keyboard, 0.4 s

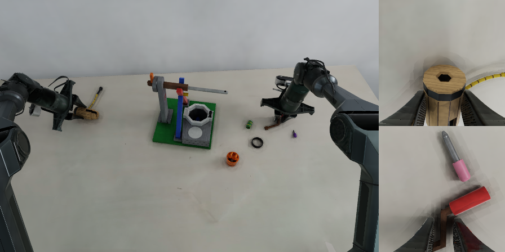R 310 699 510, -4 100 7, 98 5 -18, 20. L -373 682 524, 33 89 32, 19 -40 90, 35. Camera 714, 0 83 56, 100 0 0

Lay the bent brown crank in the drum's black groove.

R> d1 x20 L> x12
